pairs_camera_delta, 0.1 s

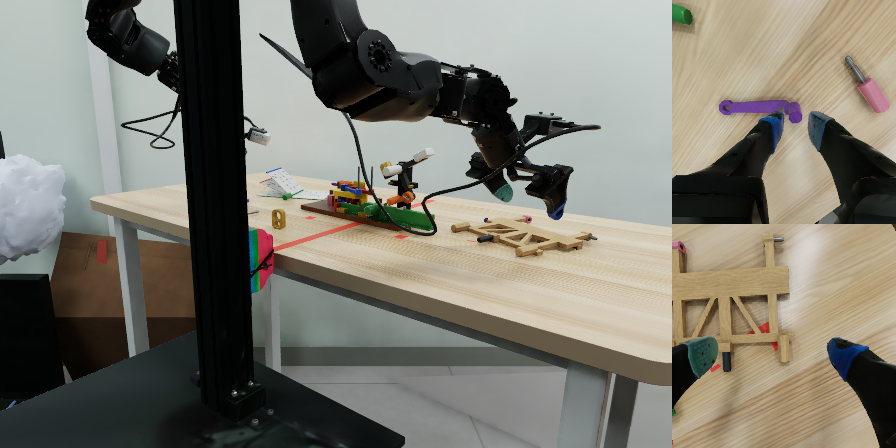R 299 -28 726, 54 71 46, 38 28 -88, 94. L -213 -81 1035, 26 93 25, -2 26 -97, 22. Camera 230, 0 -97 -25

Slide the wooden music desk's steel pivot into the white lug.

R: position x=+7 y=+14 z=+12 rotation rx=-0.5 ry=-0.7 rz=-1.2 grip=+1 | L: position x=+0 y=+0 z=+0 grip=-1
